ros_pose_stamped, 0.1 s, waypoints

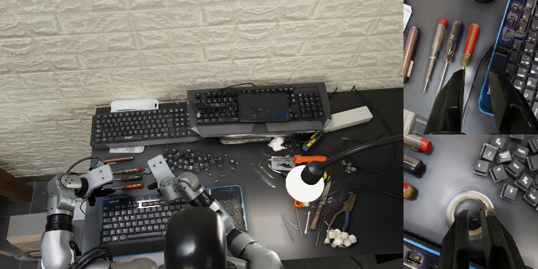R 320 126 36, 50 25 -83, 46 -89 0, 10. L 276 276 97, 25 -48 -84, -94 -34 -8, 22. Camera -49 -10 1014, 48 1 -88, -2 -100 -2
right_pose: {position: {x: 0.3203, y: 0.1255, z: 0.0357}, orientation: {x: -0.929, y: -0.225, z: -0.287, w: 0.068}}
right_gripper: {position: 0.0098}
left_pose: {position: {x: 0.2764, y: 0.2758, z: 0.0972}, orientation: {x: 0.780, y: -0.558, z: 0.252, w: 0.130}}
left_gripper: {position: 0.0218}

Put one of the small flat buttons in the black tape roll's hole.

right_pose: {position: {x: 0.3205, y: 0.1289, z: 0.0393}, orientation: {x: -0.927, y: -0.225, z: -0.293, w: 0.068}}
right_gripper: {position: 0.0000}
left_pose: {position: {x: 0.2763, y: 0.2769, z: 0.0973}, orientation: {x: 0.779, y: -0.561, z: 0.249, w: 0.128}}
left_gripper: {position: 0.0212}
